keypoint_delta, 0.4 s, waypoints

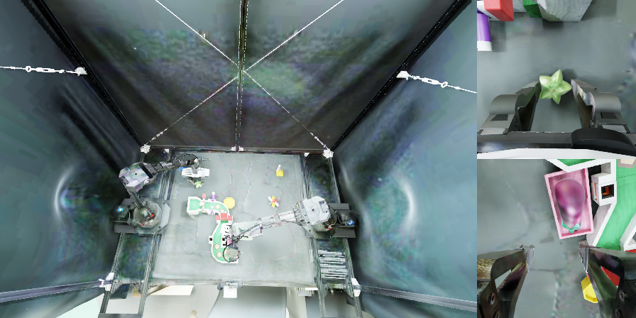R 24 1119 151, 3 100 8, -97 1 23, 44. L -213 1189 433, 0 97 -25, -100 0 1, 41. Camera 1226, 2 90 45, 100 -2 0

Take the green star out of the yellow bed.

R481522467496502518483499487 L500499500541501499460501501
